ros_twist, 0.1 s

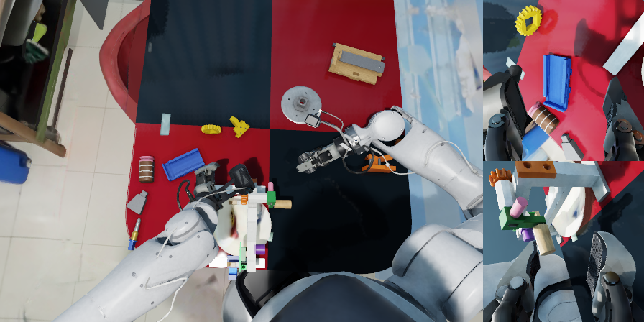R 286 -276 132, 26 87 -42, 9 -46 -88, 45. L 406 -64 173, 41 -49 -77, -84 14 -53, 70. Camera 253 -33 994, 17 -14 -97, -64 -77 0

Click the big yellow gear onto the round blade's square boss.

right_twist: {linear: {x: 0.111, y: -0.084, z: -0.003}, angular: {x: -0.63, y: 0.05, z: 0.24}}
right_gripper: {position: 0.045}
left_twist: {linear: {x: 0.095, y: -0.030, z: -0.071}, angular: {x: -0.44, y: 0.20, z: 0.39}}
left_gripper: {position: 0.070}
